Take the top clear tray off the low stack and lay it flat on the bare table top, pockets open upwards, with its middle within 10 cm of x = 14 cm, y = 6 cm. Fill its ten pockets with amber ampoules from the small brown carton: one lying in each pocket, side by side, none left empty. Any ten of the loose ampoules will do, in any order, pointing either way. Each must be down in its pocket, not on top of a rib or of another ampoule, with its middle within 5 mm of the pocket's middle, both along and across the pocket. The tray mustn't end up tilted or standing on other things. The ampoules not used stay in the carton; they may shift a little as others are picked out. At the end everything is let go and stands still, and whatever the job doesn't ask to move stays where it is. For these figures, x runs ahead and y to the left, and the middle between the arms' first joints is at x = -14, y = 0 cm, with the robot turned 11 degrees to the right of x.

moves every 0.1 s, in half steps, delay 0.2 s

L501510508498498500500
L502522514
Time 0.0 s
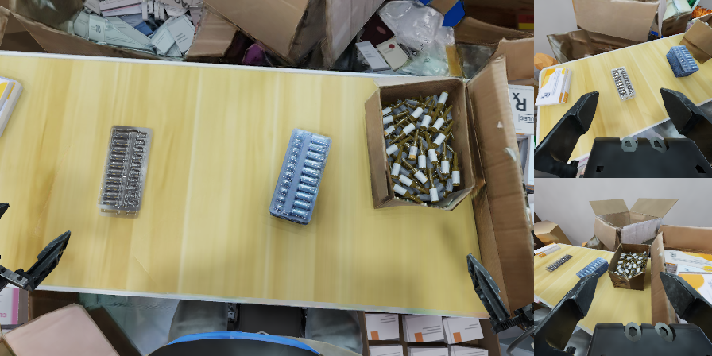C578 R569634262466527590594511533083e551640198 L431637268535558573591497459082e429634204

L499546531496496501500
L493562544494494503500
L503588560491486506500e514526526
L517606568489478508500e524536535
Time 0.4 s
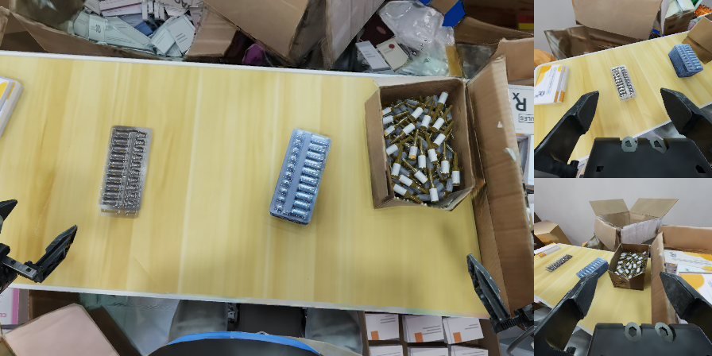C578 R569634262466527590594511533083e551640198 L430646274532561573593495463082e431637207

L529618570487474508500
L533620570485472510500
L536602561480470511500
L539584553476468512500
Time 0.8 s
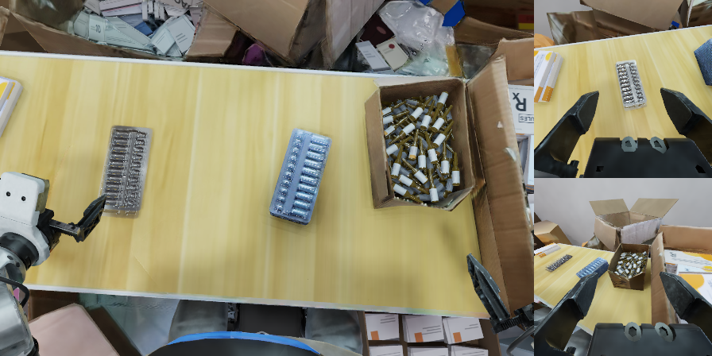C578 R569634262466527590594511533083e551640198 L434663285520566572597496477082e436643213

L530558534479476509500
L517546518485486506500
L505522507493494505500
L505504507
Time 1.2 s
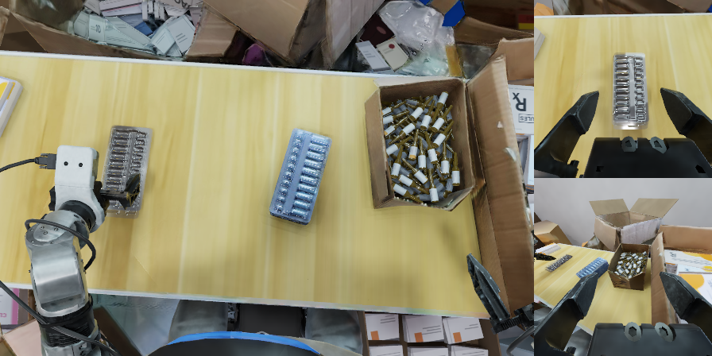C578 R569634262466527590594511533083e551640198 L439676291506575565600498493082e442649222

L506492509
L506492509
L506490509504502501500
L506490509
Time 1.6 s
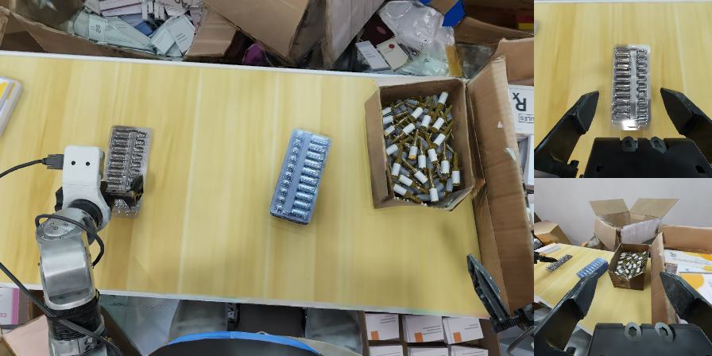C578 R569634262466527590594511533083e551640198 L439678291505577564600499494082e444649223

L503492508
L503494504
L500496502
L500496502
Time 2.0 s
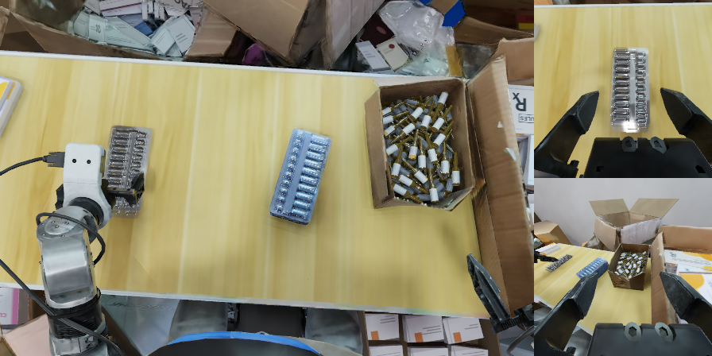C578 R569634262466527590594511533083e551640198 L439677292505576565600499493082e444649224

hold
hold
L501504508500502500500
L504510515500504500500
L505522517
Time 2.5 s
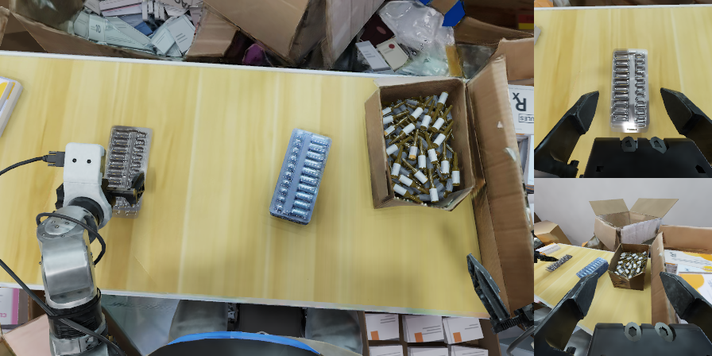C578 R569634262466527590594511533083e551640198 L440676292505576565600500493082e444649224

L502532514500504500500
L502532510
L501530506
L500522502
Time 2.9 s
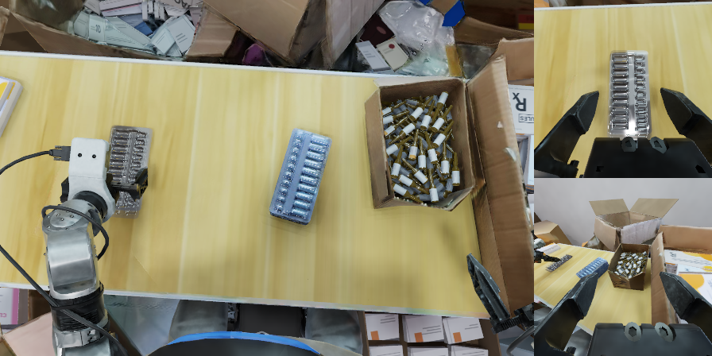C578 R569634262466527590594511533083e551640198 L440680295507575566600499491082e444649225

L500518500
L500510498
L500508498
L500504498498500500475
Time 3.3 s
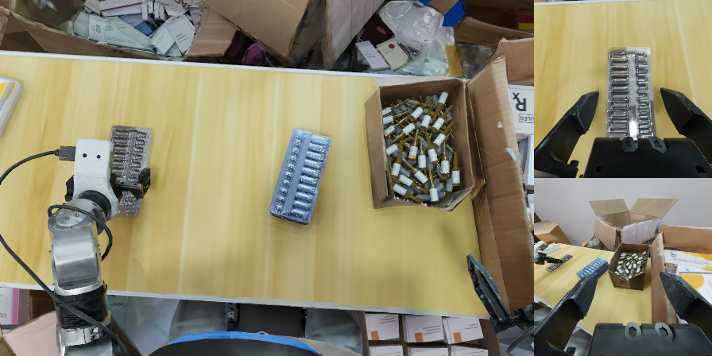C578 R569634262466527590594511533083e551640198 L440683296507575566600500490082e445650224

L500504498498500500475
L500504498498500500485
L500504498498500500493
L500504498498500500493
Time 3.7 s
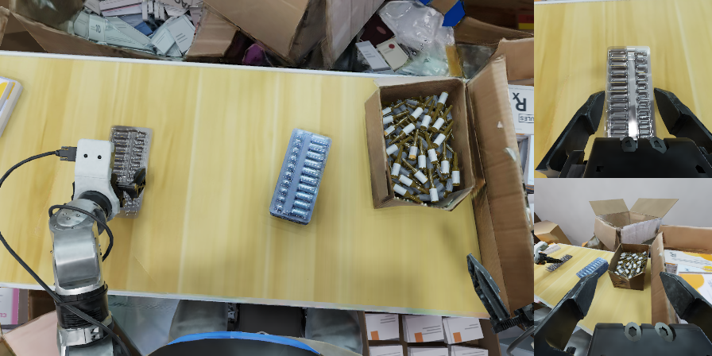C578 R569634262466527590594511533083e551640198 L440683296507575566600500490065e445650224

L500502498500500500493
L500496498
L500490498
L500482498
L500474500
L500478502
L502486502
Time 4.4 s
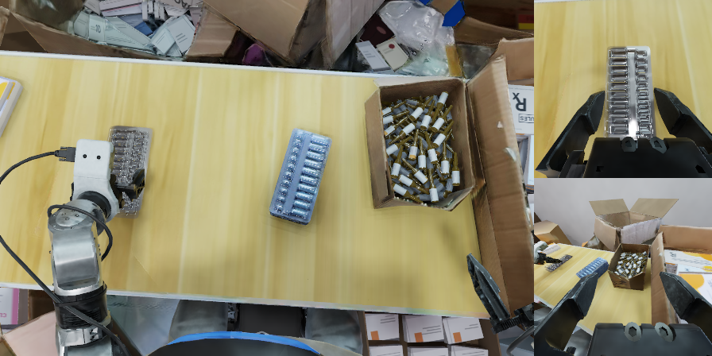C578 R569634262466527590594511533083e551640198 L440682295506576565600501491065e445649225

L503492504
L503494504
L503494504
L501494504
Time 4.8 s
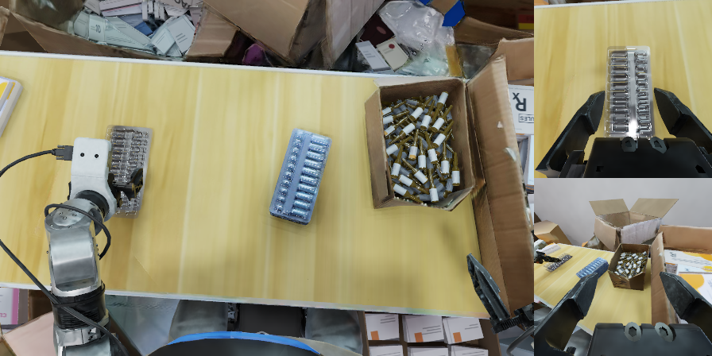C578 R569634262466527590594511533083e551640198 L440681295505576565600501491065e444649225

L501494504
L500494502
L500496502
hold
hold
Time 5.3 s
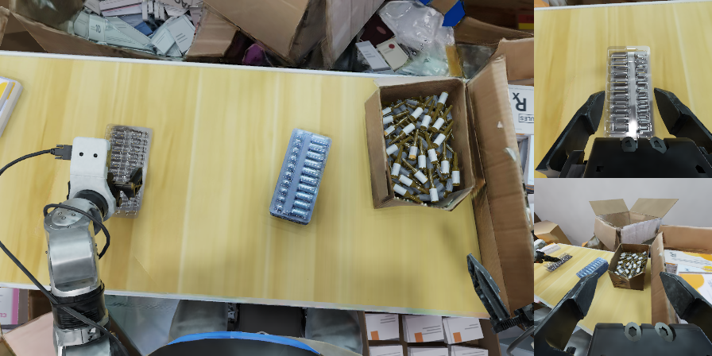C578 R569634262466527590594511533083e551640198 L440680295506575565600500491065e444649225

hold
L508498497
L515496494500502500490
L533496489498506500490
L546502481498510500490
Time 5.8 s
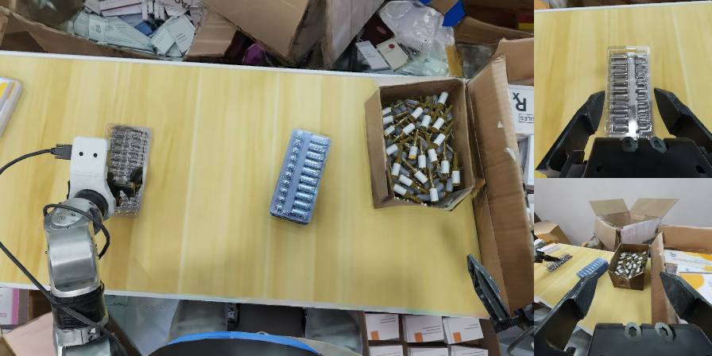C578 R569634262466527590594511533083e551640198 L441679295507575566599500490065e445650224

L565504474498514500490
L576506470498518500490
L584504469500520502490
L588506466500522502490
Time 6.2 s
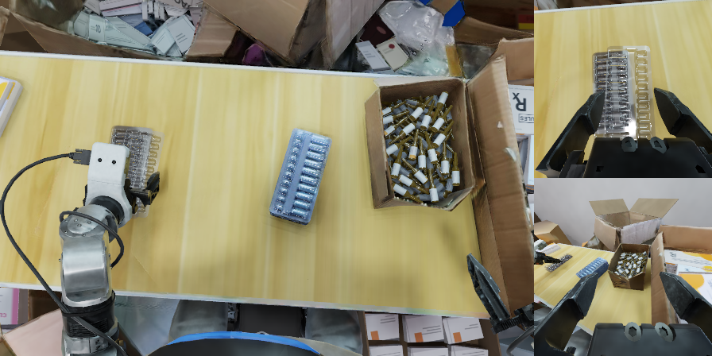C578 R569634262466527590594511533083e551640198 L452679291513575565598499481064e447650222

L586508466500520502490
L582508467500520502490
L576510468498518500490
L572508470500518500490
